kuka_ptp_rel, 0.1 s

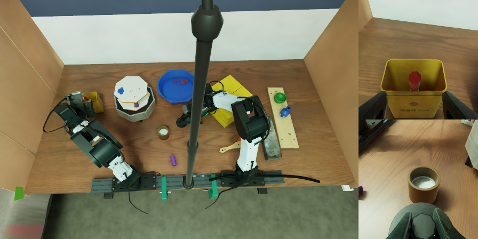R joints 23 110 65 -36 -66 -79, 272 18 111, -28 85 -45, 95 30 -1, 19. L joints 44 93 45 20 35 15, 368 490 160, 90 14 -40, 15 -99 1, 50. Camera -189 46 992, 47 -1 -88, -4 -100 0

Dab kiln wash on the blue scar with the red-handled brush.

R: GRIP(0.0)
L: PTP_REL {A1 -0.76, A2 1.10, A3 0.54, A4 0.93, A5 -0.95, A6 -0.39}
L: GRIP(50.0)
